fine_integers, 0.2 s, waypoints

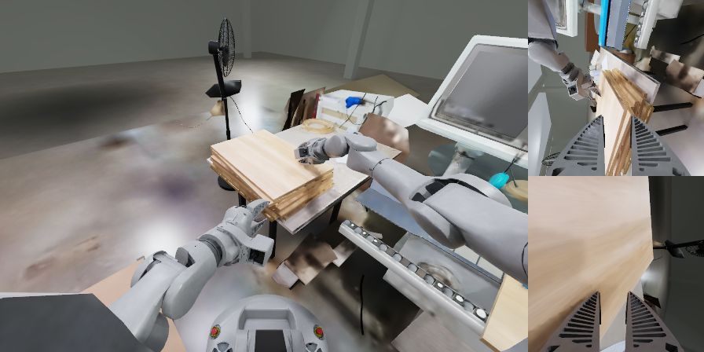R 611 -145 176, 79 24 -57, 55 16 82, 44. L 214 22 220, 83 -42 -38, -34 16 -93, 45. Base. Camera -224 26 665, 81 -1 -59, 0 -100 1
61052,-14517,17587,14283,19071,9998,4414,21437,2218,22008,-11683,18815,-12694,4492,0,0,0

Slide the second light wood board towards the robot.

61185,-14545,17442,14288,19073,9977,4592,21392,2135,21948,-11683,18815,-12694,4580,0,-4,4
